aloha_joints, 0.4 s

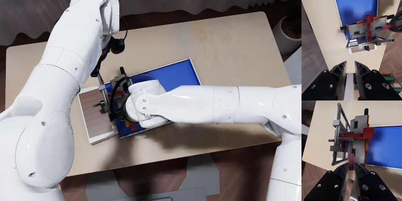R joints 6 -65 -12 -103 162 19 -58, 398 59 197, 20 30 -93, 24 -94 -25, 12. L joints -33 -91 65 -55 -61 22 -75, 544 148 294, 4 24 -97, -100 3 -3, 18. Camera 172 15 999, 31 -4 -95, -14 -99 0
[-0.582, -1.583, 1.139, -0.953, -1.058, 0.383, -1.309, 0.21, 0.104, -1.131, -0.216, -1.802, 2.834, 0.330, -1.017, 0.14]

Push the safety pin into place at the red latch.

[-0.587, -1.600, 1.173, -0.951, -1.100, 0.366, -1.299, 0.22, 0.030, -1.173, -0.150, -1.765, 2.834, 0.247, -1.092, 0.00]
